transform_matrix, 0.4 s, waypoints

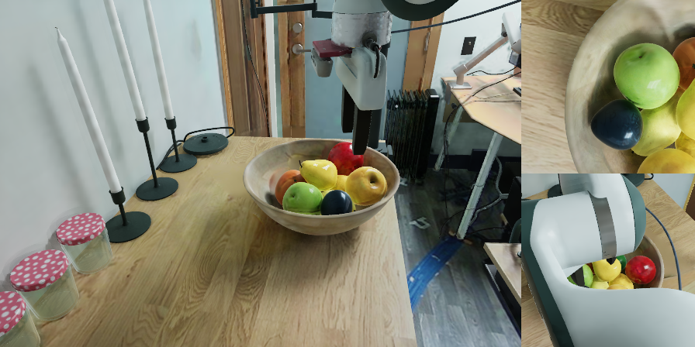R 465 -180 224, 1 0 -100, 14 -99 0, 80. Camera 526 432 510, 15 -85 -51, -99 -14 -7
matrix: 0.990 0.140 0.009 0.465 0.140 -0.990 -0.002 -0.180 0.009 0.003 -1.000 0.224; gripper: 0.080

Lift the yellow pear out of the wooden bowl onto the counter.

matrix: 0.985 0.171 0.001 0.475 0.171 -0.985 0.001 -0.240 0.001 0.000 -1.000 0.257
